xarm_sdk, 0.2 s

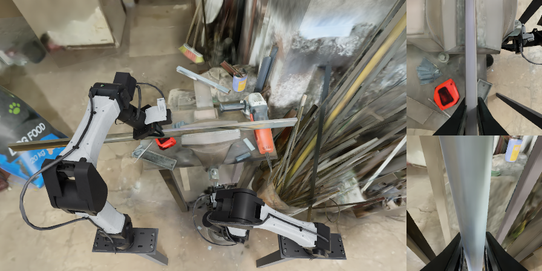R 221 0 -103, 95 16 -26, 18 -98 9, 24. L 306 198 201, 7 -54 -84, -99 -13 0, 10. Camera -120 39 892, 52 2 -86, 3 -100 -1
right.set_servo_cartesian([221.0, 0.4, -103.1, 161.3, -74.2, 28.7])
right.set_gripper_position(205)
left.set_servo_cartesian([306.0, 197.5, 200.8, -179.7, -33.3, -82.7])
left.set_gripper_position(90)

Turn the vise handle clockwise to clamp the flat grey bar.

right.set_servo_cartesian([221.1, 3.4, -98.3, 193.1, -75.5, -3.1])
right.set_gripper_position(0)
left.set_servo_cartesian([302.5, 197.2, 200.9, -180.9, -33.2, -82.1])
left.set_gripper_position(0)
